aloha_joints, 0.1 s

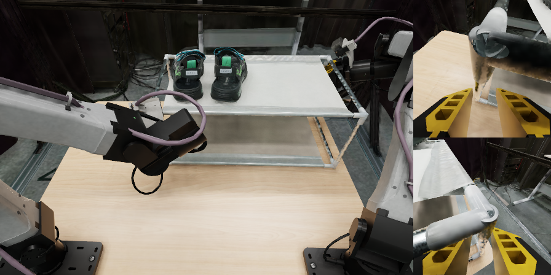R joints -21 139 118 -60 -66 -82, 517 -344 126, 39 83 -39, 91 -41 5, 26. L joints -63 86 46 -28 -53 -70, 254 114 113, 82 18 -54, 27 -96 9, 34. Camera -163 -26 548, 69 4 -72, 3 -100 -2
[-1.094, 1.496, 0.799, -0.493, -0.933, -1.220, 0.36, -0.366, 2.427, 2.068, -1.039, -1.156, -1.429, 0.28]

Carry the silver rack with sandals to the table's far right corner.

[-1.099, 1.498, 0.788, -0.498, -1.017, -1.184, 0.58, -0.366, 2.419, 2.077, -1.049, -1.143, -1.385, 0.38]
